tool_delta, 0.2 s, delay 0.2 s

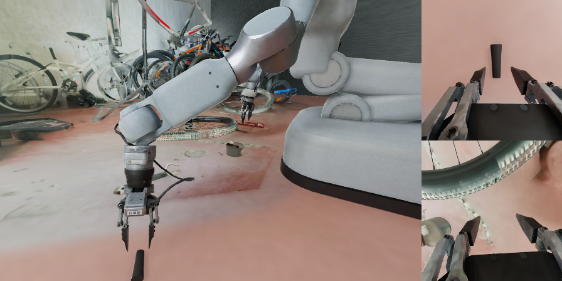R 230 320 1272, -10 99 5, 66 3 76, 69. L -177 404 367, -2 95 -32, -97 -10 -23, 48. Camera 457, 0 34 94, 100 0 0

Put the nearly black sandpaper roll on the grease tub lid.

R500500500500500500501 L499500508500500498501
